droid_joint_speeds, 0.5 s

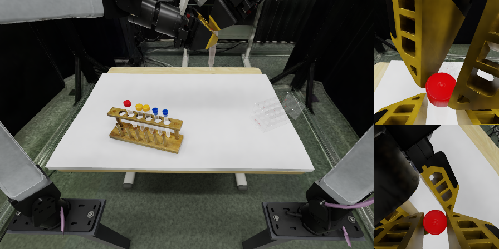R joints 28 97 117 -74 -21 -26, 324 -76 326, 32 56 -76, 87 -49 0, 20. L joints -37 100 91 -21 42 23, 326 -67 295, 13 -92 -37, -99 -12 -3, 25. Camera -104 -18 466, 66 2 -75, 2 -100 -1

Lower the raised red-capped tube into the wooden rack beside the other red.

[0.00, 0.00, 0.00, 0.00, 0.00, 0.00, 0.85, 0.00, 0.00, 0.01, 0.00, 0.00, 0.00, 0.90]
